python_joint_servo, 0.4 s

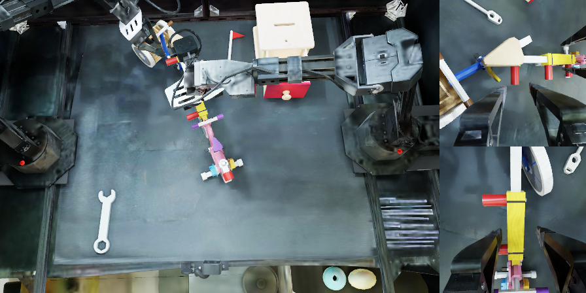R joints -5 23 -13 -17 73 70, 90 19 133, 28 10 -95, 35 -94 0, 44. L joints 48 1 18 -41 61 40, 210 114 167, -22 -59 -78, -85 -28 45, 29. Camera -290 -27 914, 30 0 -95, -3 -100 -1
right.servo_j([-0.085, 0.401, -0.227, -0.289, 1.266, 1.218])
right.gripper.move(0.044)
left.servo_j([0.841, 0.026, 0.316, -0.723, 1.058, 0.692])
left.gripper.move(0.029)

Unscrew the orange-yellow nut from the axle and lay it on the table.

right.servo_j([-0.064, 0.365, -0.283, -0.283, 1.343, 1.217])
left.servo_j([0.721, -0.279, 0.653, -0.767, 0.690, 0.605])
left.gripper.move(0.042)
